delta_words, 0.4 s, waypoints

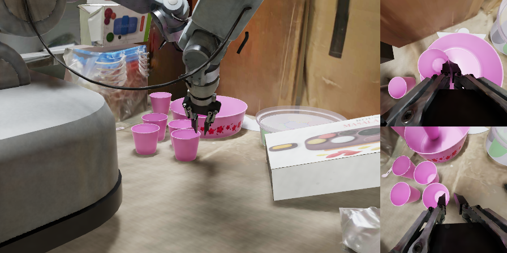R 28 367 1020, 0 86 52, 96 14 -25, 23. L 63 322 1309, 38 86 35, 50 13 -86, 3. Camera 451, 0 33 94, 100 0 0

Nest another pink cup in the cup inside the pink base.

R left 2 down 10 away 1 tipaway 0 open 1 L down 17 away 1 tipaway 0 close 3
